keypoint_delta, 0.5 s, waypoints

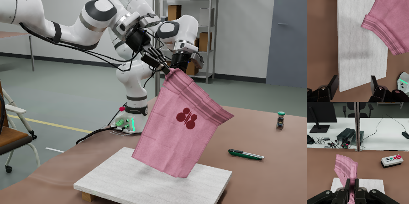R 45 254 1135, 68 67 -30, -40 0 -92, 11. L 81 412 1405, -24 84 -49, -37 -54 -76, 62. Camera 757, 0 31 95, 100 0 0

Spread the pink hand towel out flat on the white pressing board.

R491386508514468473522468495 L500499501502503502499498495
